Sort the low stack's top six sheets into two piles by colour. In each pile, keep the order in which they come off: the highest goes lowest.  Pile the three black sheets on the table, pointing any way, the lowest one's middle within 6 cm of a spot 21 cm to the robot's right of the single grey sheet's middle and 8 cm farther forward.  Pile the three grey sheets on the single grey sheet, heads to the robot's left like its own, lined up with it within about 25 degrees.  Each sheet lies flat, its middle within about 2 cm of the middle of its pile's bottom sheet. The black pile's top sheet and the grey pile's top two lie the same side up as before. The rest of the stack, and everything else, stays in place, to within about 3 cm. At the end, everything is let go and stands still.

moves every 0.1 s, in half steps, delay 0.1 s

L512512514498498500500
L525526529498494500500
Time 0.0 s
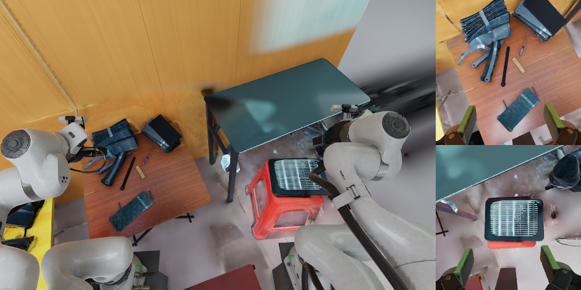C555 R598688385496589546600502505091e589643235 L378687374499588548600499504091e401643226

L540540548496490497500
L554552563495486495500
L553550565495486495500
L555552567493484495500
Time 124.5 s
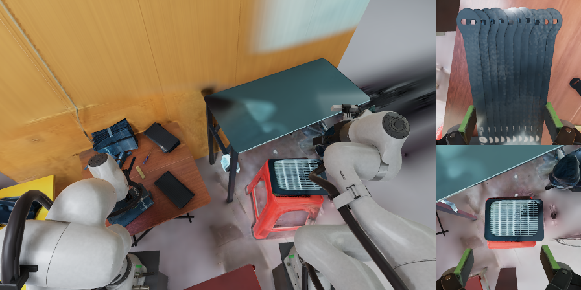C555 R598688385496589546600502505091e589643235 L390765354501600496429504570089e419620277

L510542510
L520542516503506496490
L520544512503506496490
L521542508501508496490
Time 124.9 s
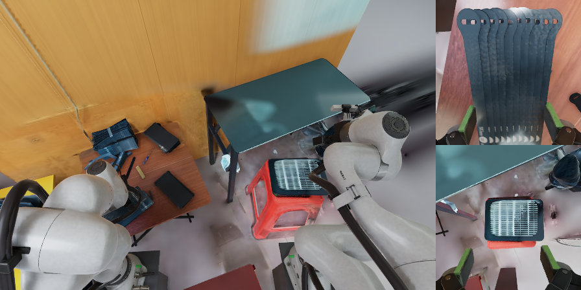C555 R598688385496589546600502505091e589643235 L388770354500600499427501568089e414619284

L522540504498508498490
L520536502498508498490
L520528504498510498490
L519526506498510498490
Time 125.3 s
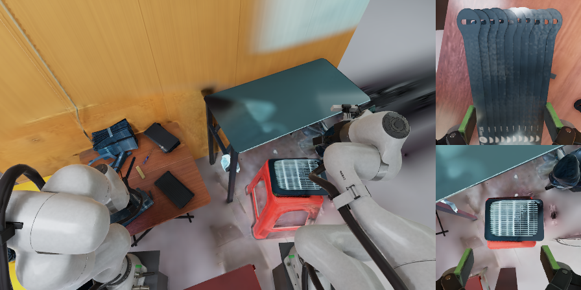C555 R598688385496589546600502505091e589643235 L388775354501600499426502567089e409618291

L519524506498510500490
L519526507498510500490
L521522508498510500490
L523516508498510498490
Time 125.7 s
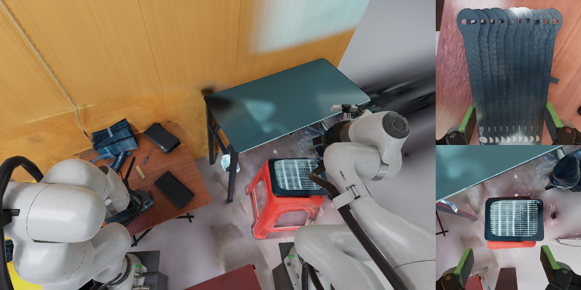C555 R598688385496589546600502505091e589643235 L388778354501600498427502568089e406617296

L523510510500508498490
L522506512500510498490
L522502514500510498490
L522502512500510498490e504502509
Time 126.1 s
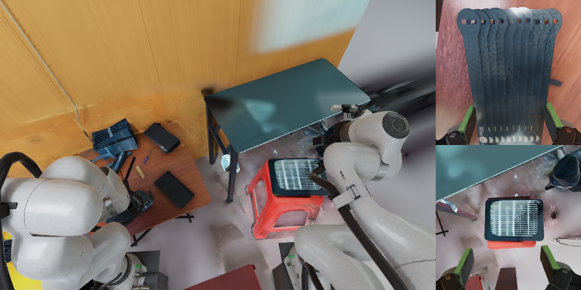C555 R598688385496589546600502505091e589643235 L389779353501600498427502568089e404618298

L518500513500508498490
L513498517
L507496519
L504494521
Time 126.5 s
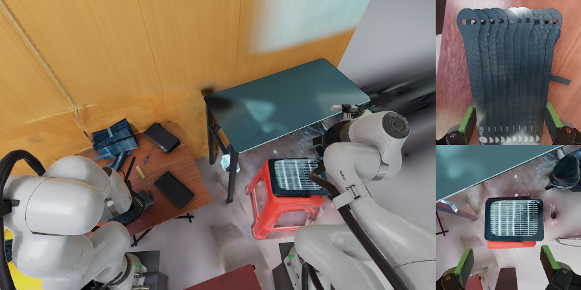C555 R598688385496589546600502505091e589643235 L390780352501600497429503570089e405618299

L505494519
L503496515
L503498507
hold
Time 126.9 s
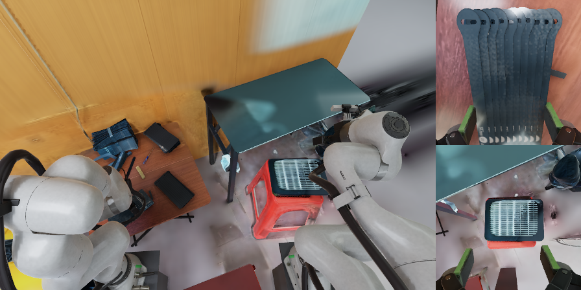C555 R598688385496589546600502505091e589643235 L391779355502600498429503571089e405618299

hold
hold
hold
L500500498500500502514
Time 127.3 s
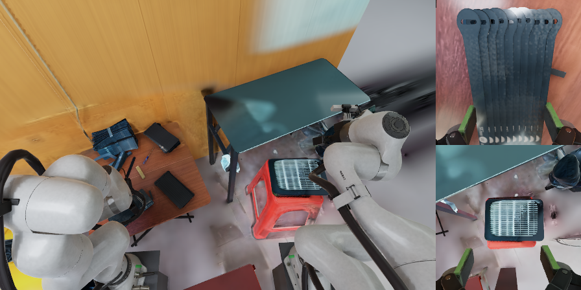C555 R598688385496589546600502505091e589643235 L391779355502600498429503571089e405618299

hold
hold
hold
hold
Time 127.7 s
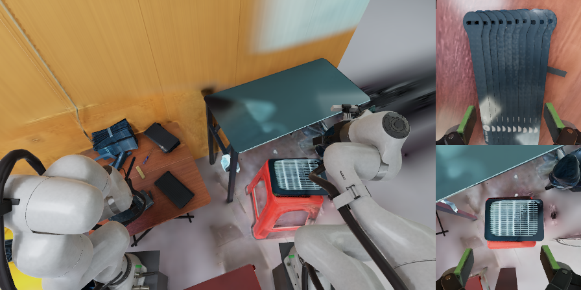C555 R598688385496589546600502505091e589643235 L391779355502600498430503571091e405618299

hold
hold
hold
hold
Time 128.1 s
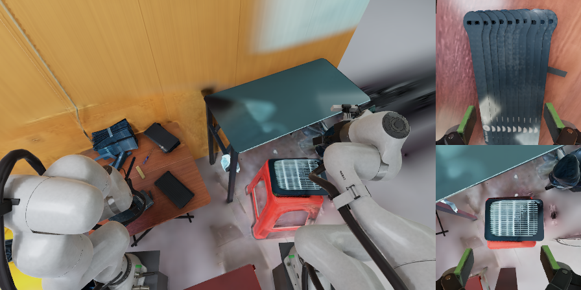C555 R598688385496589546600502505091e589643235 L391779355502600498429503571091e405618299

hold
hold
L496498499
L496490499
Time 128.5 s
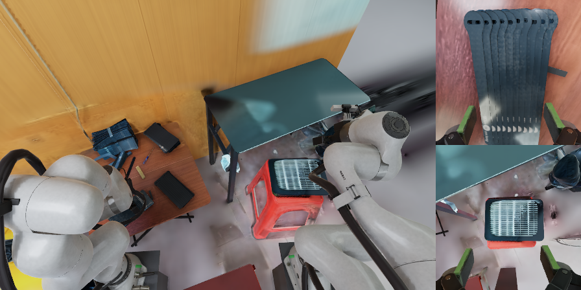C555 R598688385496589546600502505091e589643235 L391779355502600498429503571091e405618299

L496482499
L496460499
L498438502
L499404508
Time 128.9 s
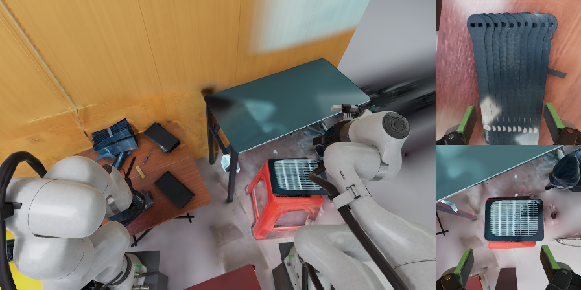C555 R598688385496589546600502505091e589643235 L391776354502600496428504569091e411619291

L501378516506504501500
L502362521508504499500
L504356521508504499500
L507368518508506499500e592572352
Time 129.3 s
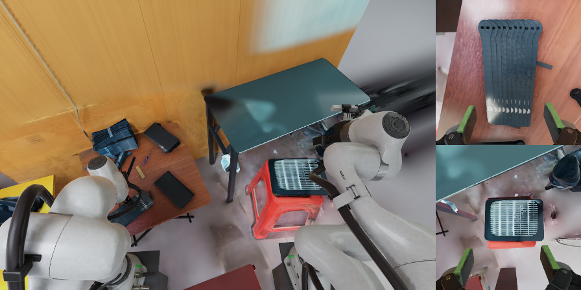C555 R598688385496589546600502505091e589643235 L390762356501600495427504568091e423622275

L508384514506506499500e572566385
L508420510507508497500
L507452507505506497500
L509474506503506494500
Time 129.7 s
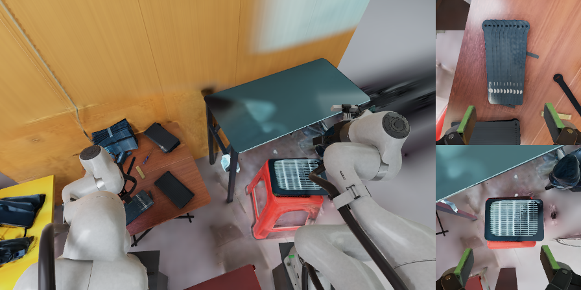C555 R598688385496589546600502505091e589643235 L389749357499600498427501568091e432630261

L511486504501508494500
L511490504501508492500
L511490504501508492500
L511492506501506494500
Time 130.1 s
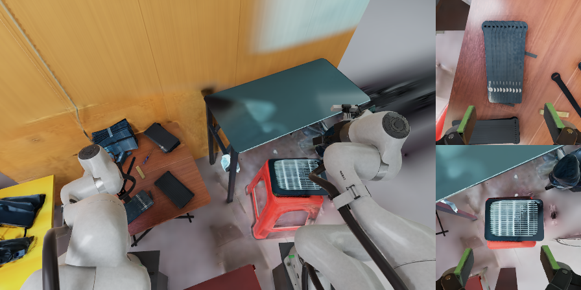C555 R598688385496589546600502505091e589643235 L389748357500600498428501569091e433631259

L511494506501504496500
L511496504
L510498502
L506500501
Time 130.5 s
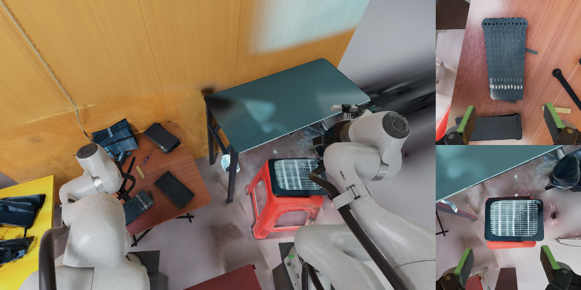C555 R598688385496589546600502505091e589643235 L390747357501600498429502571091e433631259

hold
hold
hold
hold
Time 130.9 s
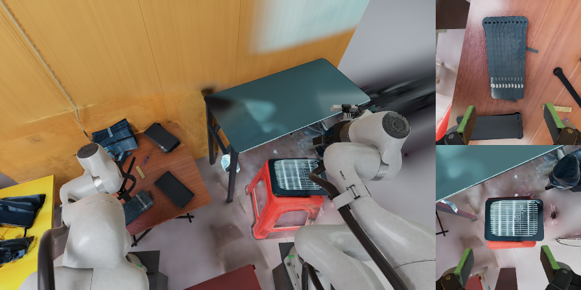C555 R598688385496589546600502505091e589643235 L391747357501600498430502571091e433631259

hold
hold
hold
hold
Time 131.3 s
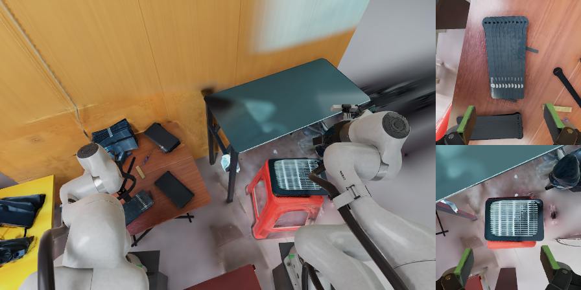C555 R598688385496589546600502505091e589643235 L391747357501600498430502571091e433631259

hold
hold
hold
hold
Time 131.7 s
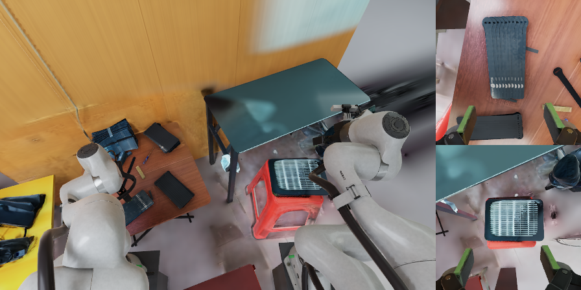C555 R598688385496589546600502505091e589643235 L391747357501600498430502571091e433631259

hold
hold
hold
hold
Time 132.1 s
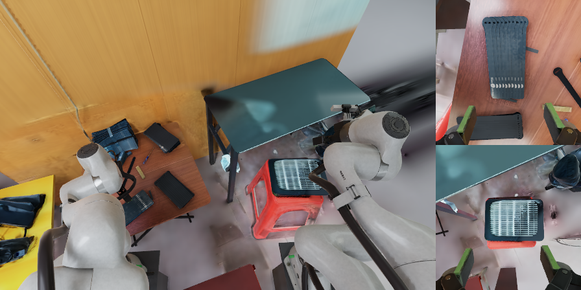C555 R598688385496589546600502505091e589643235 L391747357501600498430502571091e433631259

done
